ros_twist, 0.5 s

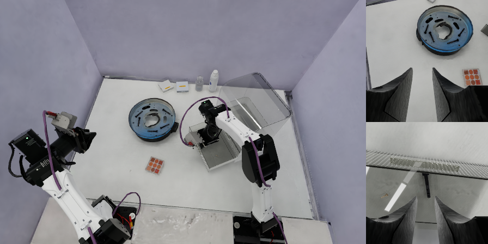R 348 -84 52, -16 26 -95, 82 57 2, 25. L 240 369 287, 91 -29 -30, -30 -95 2, 28. Camera -83 4 943, 52 4 -86, 8 -100 1

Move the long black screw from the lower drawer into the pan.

right_twist: {linear: {x: -0.001, y: -0.001, z: 0.000}, angular: {x: 0.00, y: 0.00, z: -0.01}}
right_gripper: {position: 0.024}
left_twist: {linear: {x: 0.000, y: 0.000, z: 0.000}, angular: {x: 0.00, y: 0.00, z: 0.00}}
left_gripper: {position: 0.029}
